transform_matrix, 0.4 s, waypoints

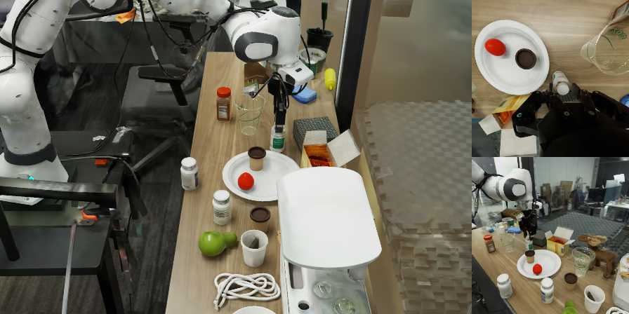R 661 169 90, 0 0 -100, -1 100 0, 46. Camera 582 -1122 973, -3 79 -61, 100 4 0
matrix: -1.000 -0.008 0.000 0.661 -0.008 1.000 0.000 0.169 0.000 0.000 -1.000 0.090; gripper: 0.046

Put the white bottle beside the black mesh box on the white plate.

matrix: -1.000 -0.008 0.002 0.661 -0.008 1.000 -0.001 0.168 -0.002 -0.001 -1.000 0.094; gripper: 0.014
